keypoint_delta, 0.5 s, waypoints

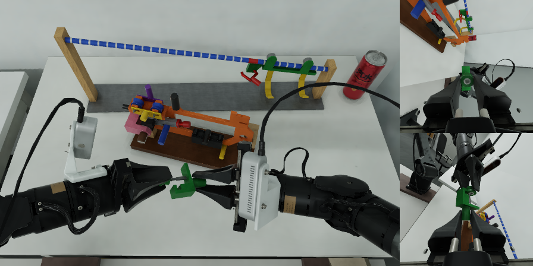R -3 467 177, -95 19 23, 6 -64 77, 15. L -70 435 169, 83 39 39, 38 -92 12, 25. Camera 705, -1 87 50, 100 1 0

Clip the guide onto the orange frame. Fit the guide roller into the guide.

R500500501502490511500509489 L506504502498505498503493500
